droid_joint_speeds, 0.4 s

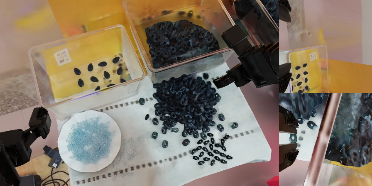R joints -16 -42 13 -97 -49 77 -6, 445 -358 27, 34 6 -94, 22 -97 2, 21. L joints -2 19 9 -141 48 81 22, 481 232 240, 81 -11 -58, -14 -99 -1, 82. Camera 172 46 879, 35 -14 -92, -37 -93 0

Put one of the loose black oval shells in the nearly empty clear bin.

[0.00, -0.07, 0.02, -0.03, -0.19, -0.01, -0.12, 1.00, 0.00, 0.00, 0.00, 0.00, 0.00, 0.00, 0.00, 0.00]
